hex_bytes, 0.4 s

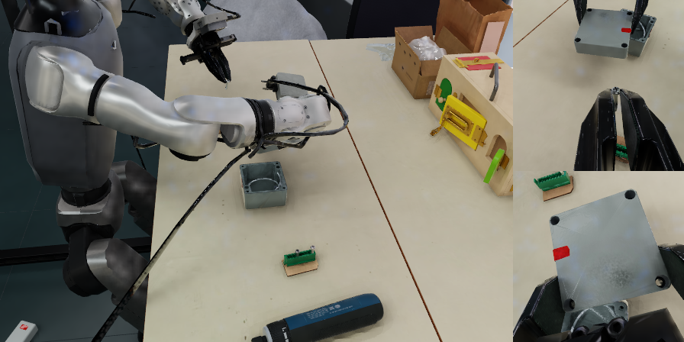R 30 505 692, -30 71 64, 92 2 40, 75. L -59 451 818, 49 47 -73, -83 -1 -56, 6. Camera 580, 0 65 76, 100 -1 0

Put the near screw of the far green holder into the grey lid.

8287EE81F7E08098053F983B8849188C2AD579CFA7
